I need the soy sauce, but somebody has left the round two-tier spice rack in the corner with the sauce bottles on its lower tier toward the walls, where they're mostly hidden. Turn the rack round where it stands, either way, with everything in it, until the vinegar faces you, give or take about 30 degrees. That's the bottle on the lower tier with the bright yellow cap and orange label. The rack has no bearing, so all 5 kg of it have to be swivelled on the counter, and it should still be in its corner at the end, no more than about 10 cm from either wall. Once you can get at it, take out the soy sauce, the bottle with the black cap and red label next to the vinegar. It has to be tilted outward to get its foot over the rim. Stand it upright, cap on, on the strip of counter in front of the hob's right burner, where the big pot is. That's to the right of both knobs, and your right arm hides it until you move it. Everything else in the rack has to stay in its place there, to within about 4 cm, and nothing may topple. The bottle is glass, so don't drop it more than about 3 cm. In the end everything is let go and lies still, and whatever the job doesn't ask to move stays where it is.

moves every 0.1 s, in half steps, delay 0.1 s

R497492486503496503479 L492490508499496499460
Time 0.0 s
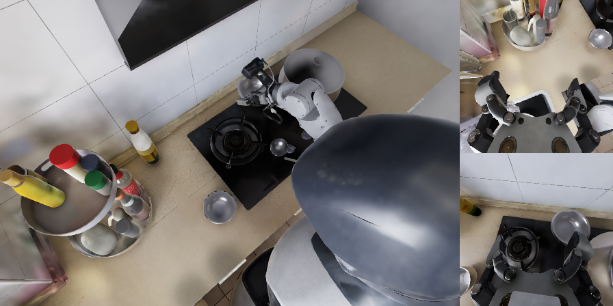C565 R513687402439557556568501573121e603702335 L429686228475560576595500531121e508687158

R493484473504492507479 L482480518499492499460
R489470449507482513487 L469460537497486500464e455458472
R487458431510476516500e542504491 L458448551494478497483e433438465
R483446410513472521500e551504489 L449438562489474497493
R481442397517468523500 L439424572490472499500
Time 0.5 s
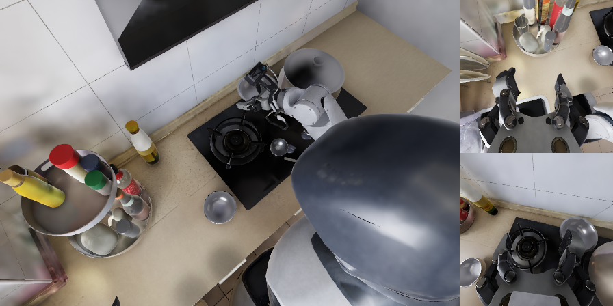C565 R510679390426546549556503583101e607704332 L420677236465563570589497546073e496678154

R480446387514466525500 L435418579490470499500
R479450385513466527500 L431422581490468499500
R476460380511464531500 L428434586492464497500
R473466377509464534500 L424444591492460497500
R474480376504466533500 L431470586492462497500
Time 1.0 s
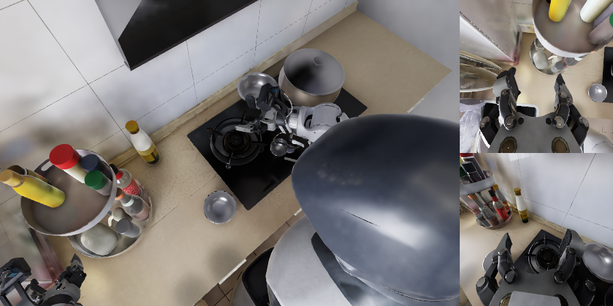C565 R504664360405517526527501596101e615709322 L402658256448569550568497574072e464654161

R472486373503466534500 L436490578493464499500
R473496383501470530500 L451508561493470496500
R476500397500474525500 L459508550494476497500
R481498417500478523500 L473508533497484497500
R484502434500482517500 L484506521499492499500
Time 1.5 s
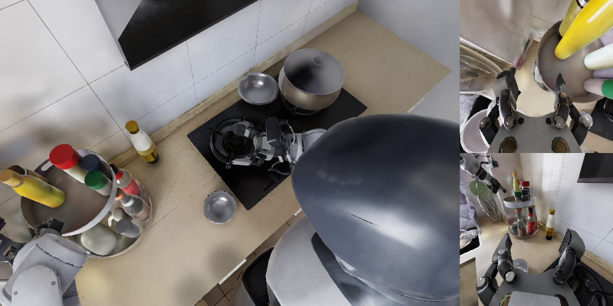C565 R497660332401489500500500600101e619714308 L388656272437571531544499590072e449629178

R489504458499488510500 L492504508
R493502473499492507500 L497504503
R497502489
R499504496
hold
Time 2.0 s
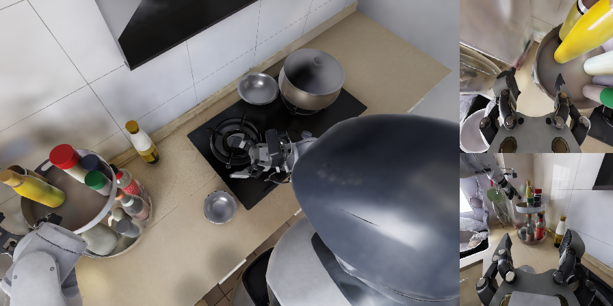C565 R495659324402481492492499600101e619714304 L387656274437572530542499591072e447627181

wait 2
L503508500
L506518500
L506532500
L504540499
L504544499
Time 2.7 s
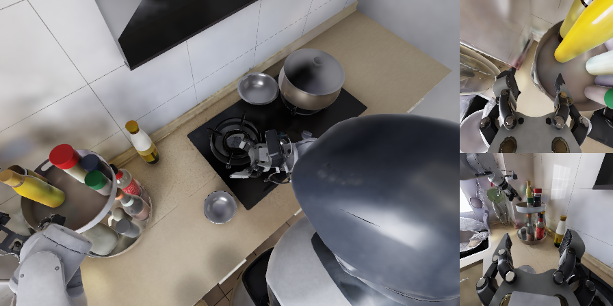C565 R495660324402481492492500600101e619715304 L387660275437571530541499591072e447628180

L504542499
L503538497
L503534497
L503526500
L503520500
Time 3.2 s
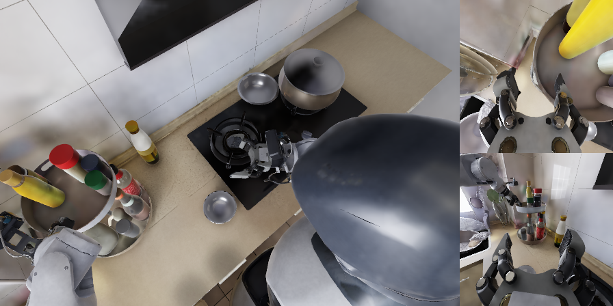C565 R495660324402481492492500600101e619715304 L387669274437572530541499591072e447630180

L501512499
L501506499
hold
hold
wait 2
L503502500499500499460
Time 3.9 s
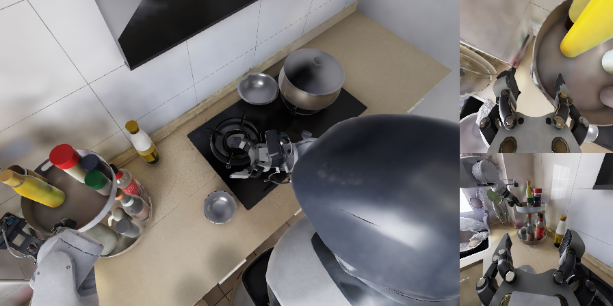C565 R495660324402481492492500600101e619715304 L387670274437572529541499591072e447631179

L503502500499500499460
L500500500499500501460
L501498501500500500460
L501498501500500500460
L501500501500502500460
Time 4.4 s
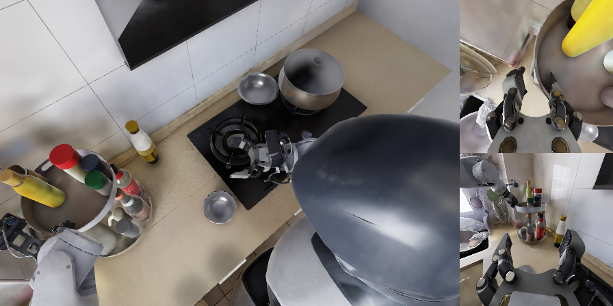C565 R495660324402481492492500600101e619715304 L387671274437572529541499591041e447631180

hold
hold
hold
hold
L496498501500504500490
L490496504500510500490
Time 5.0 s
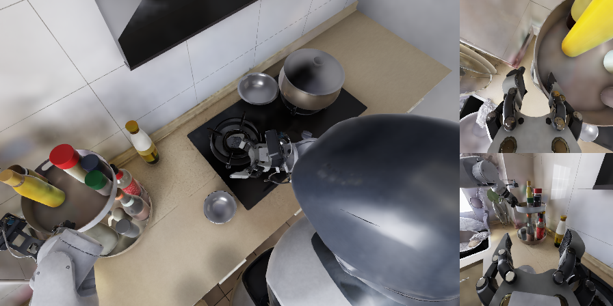C565 R495660324402481492492500600101e619715304 L387671274437572529542499591041e447631179

L483494503500514500490
L477494503500516500490
L475494503501516501490
L472494503501516501490
L472496503501516501462
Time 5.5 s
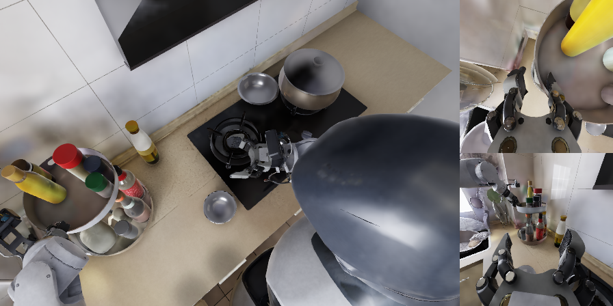C565 R495660324402481492492500600101e619715304 L384670276443573538556500583038e448632178

L472496503501516501463
L473496504501516501463
L473496504501516499490
L473496507501516499490
L473496507501516501490
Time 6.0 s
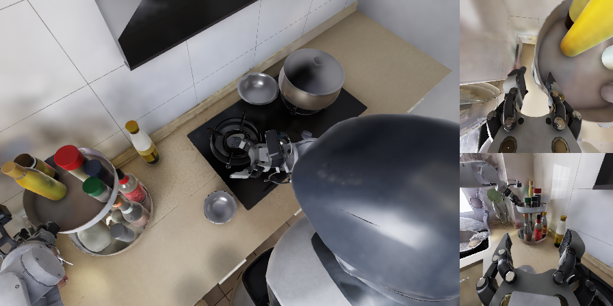C565 R495660324402481492492500600101e619715304 L379670278451573548570499572037e448632179

L475496509501516501490
L475496511501516501490
L475498511500516500490
L476498513500518500490
L477498511501518501490
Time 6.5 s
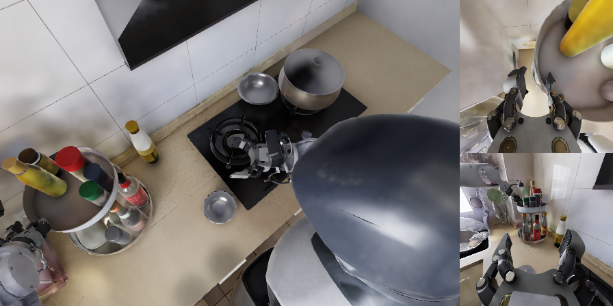C565 R495660324402481492492500600101e619715304 L374670282460573556582500558037e446630183

L479498513503518500490
L479498513501518499490
L479498516500516500490
L480498517500516500490
L480498517500518500490
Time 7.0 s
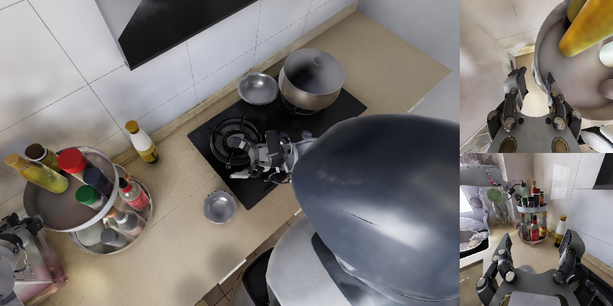C565 R495660324402481492492500600101e619715304 L370669286472572563591499541036e444627190

L483498517500520500490
L483498517500518500490
L486498514503512500490
L487498510503508500490
L490498504
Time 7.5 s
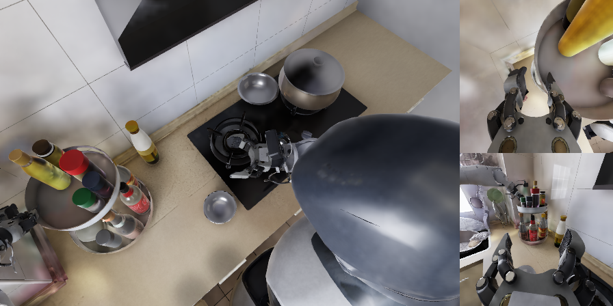C565 R495660324402481492492500600101e619715304 L368669290483572567597499525036e441626199

L493498501
L494498500
L494498500
L494498500
L494498500
L496500499
L496500499
L496500499
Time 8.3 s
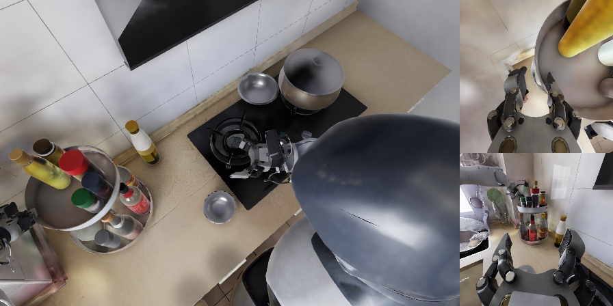C565 R495660324402481492492500600101e619715304 L368669291484572567597499524035e441626201

L497500497
L497500497500500500516
L497500497500500500516
L497500497500500500513
hold
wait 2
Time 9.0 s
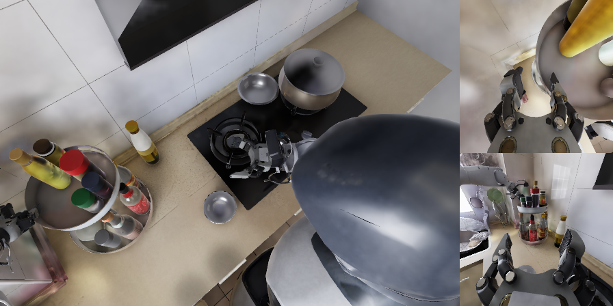C565 R495660324402481492492500600101e619715304 L367669291484572568597499524049e441626201

hold
L501484499
L500466497
L504432496501498501500
L508412494
L552412484501488501500
L590424474501476501500
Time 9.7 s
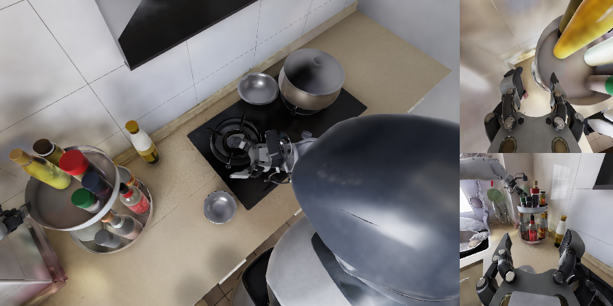C565 R495660324402481492492500600101e619715304 L369657288482573566596499528049e442623199

L622434474503476503500
L627438480503474503500
L630446503500472503500
L629452524501472504500
L625466551501472504500
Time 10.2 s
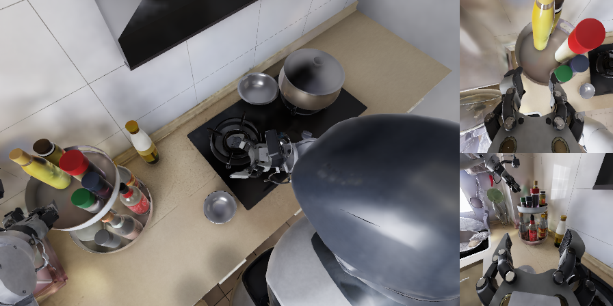C565 R495660324402481492492500600101e619715304 L398643284463573558583498555049e448624182

L615476569499470504500
L601488592497470503500e500402588
L586496606497470503500e514386616
L551508613496464504500
L524514623497460503500
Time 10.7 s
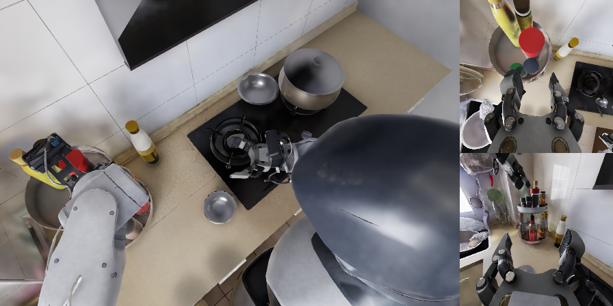C565 R495660324402481492492500600101e619715304 L423639305449573545564498577049e451605200

L475514627500442506500e667344709
L445516643499432510500e672400753
L408524640501428513500e647470766
L388532632501432516500e618544759
L390538579500452514500e557578681
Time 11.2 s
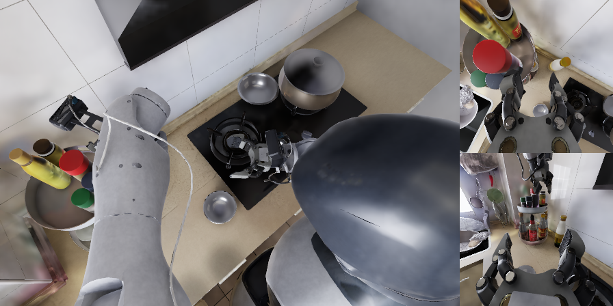C565 R495660324402481492492500600101e619715304 L417647331438575522532499595049e473586238

L397544530499470507500e504584603
L414536499500480503500
L432528492500486503500
L459518493499492501500
L473514496499494501500e509524523
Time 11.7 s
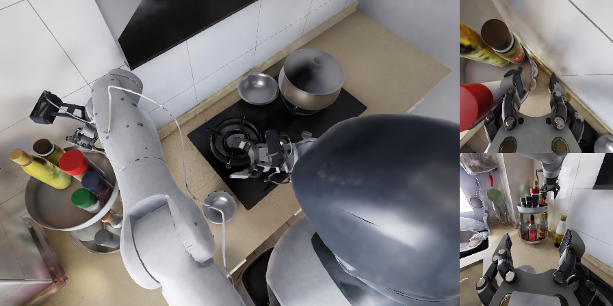C565 R495660324402481492492500600101e619715304 L397655337431572507510500599049e477601262

L489504500e513512516
L493498496
L497498497
hold
hold
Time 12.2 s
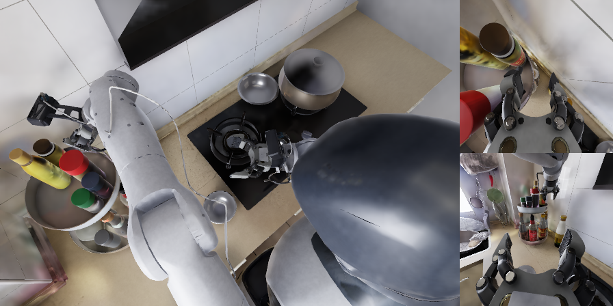C565 R495660324402481492492500600101e619715304 L395656337431572506508500600049e477604265

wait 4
L497506494
L497514489
L500528489
L501534493
L501540496e514500508
L501540499e517504514
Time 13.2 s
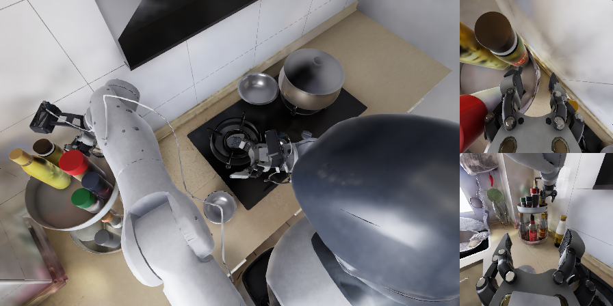C565 R495660324402481492492500600101e619715304 L394662335431572506508500600049e476603263

L497530497
L500530500
L503526500
L503520500
L500510500e514502508
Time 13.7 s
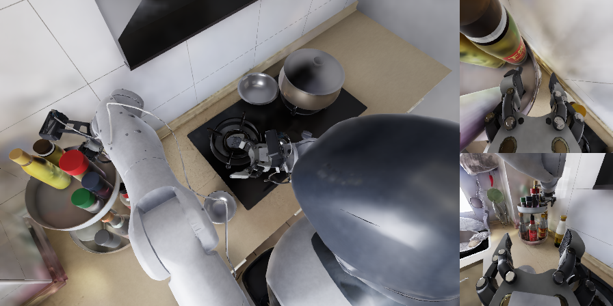C565 R495660324402481492492500600101e619715304 L394669335431572505508500600049e478604265

L501508501e516502510
hold
hold
L501500501501500499460
L501502501501500499460
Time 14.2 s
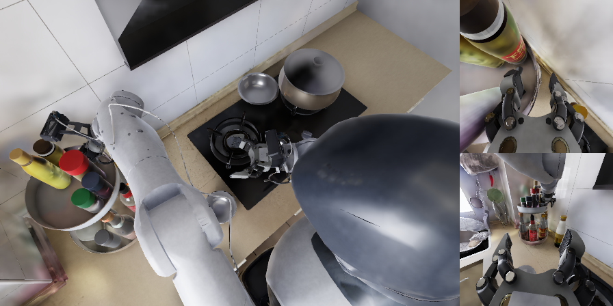C565 R495660324402481492492500600101e619715304 L394670335431572505508500600043e479604267

L500500500501500499464
L497500494500498500482
L497500494500498500482
L497500494500500500482
L497500494
